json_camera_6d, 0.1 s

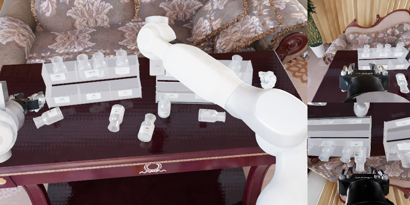R 41 -186 1039, 13 -10 99, -99 -2 13, 53. L -350 -24 857, -10 -30 95, 99 -8 8, 54. Camera 838, 1 -65 -76
{"right": {"position": [0.041, -0.186, 1.039], "rotation": [-0.009, 0.995, 0.102, -0.991, -0.022, 0.130], "gripper": 0.053}, "left": {"position": [-0.350, -0.024, 0.857], "rotation": [-0.049, -0.952, -0.302, 0.994, -0.076, 0.077], "gripper": 0.054}}

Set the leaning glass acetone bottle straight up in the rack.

{"right": {"position": [0.047, -0.186, 1.060], "rotation": [-0.010, 0.995, 0.098, -0.990, -0.024, 0.136], "gripper": 0.053}, "left": {"position": [-0.350, -0.024, 0.857], "rotation": [-0.049, -0.952, -0.302, 0.994, -0.076, 0.078], "gripper": 0.054}}
